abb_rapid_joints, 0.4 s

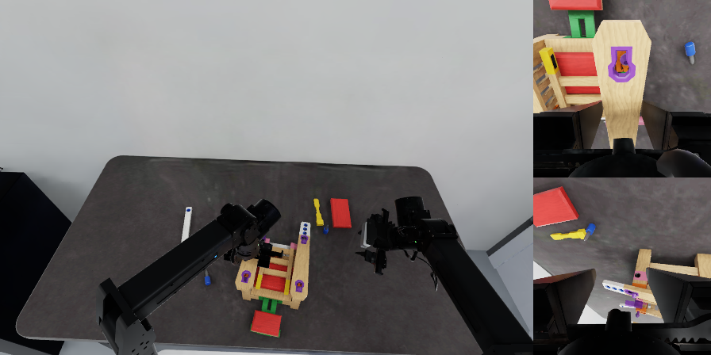R joints 3 83 72 -55 -24 -69, 332 -221 173, 32 42 -85, -94 27 -22, 55. L joints -41 99 94 -77 -5 -32, 271 86 170, 15 -3 -99, 15 99 -1, 41. Camera -55 41 886, 66 1 -75, 4 -100 2
T_ROB_R: MoveAbsJ [3.0,82.6,71.8,-54.9,-23.5,-69.1], vmax, fine, tool0;
T_ROB_R: g_MoveTo 54.9;
T_ROB_L: MoveAbsJ [-41.0,98.9,94.4,-76.7,-4.8,-32.4], vmax, fine, tool0;
T_ROB_L: g_MoveTo 41.4;

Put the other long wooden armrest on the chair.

T_ROB_R: MoveAbsJ [3.2,82.6,71.8,-54.7,-22.8,-68.7], vmax, fine, tool0;
T_ROB_R: g_MoveTo 55.6;
T_ROB_L: MoveAbsJ [-40.4,98.7,92.3,-74.8,-5.4,-31.2], vmax, fine, tool0;
T_ROB_L: g_MoveTo 0.0;
